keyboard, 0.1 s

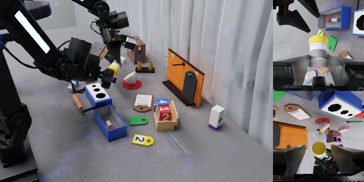R -109 450 817, 40 53 75, -87 -5 49, 54. L -70 436 896, 29 56 -78, -25 83 51, 34. Camera 611, 0 53 85, 100 0 0

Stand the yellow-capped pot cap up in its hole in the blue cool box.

R> x1 L> a2 f5 s1 k1 j1 x12
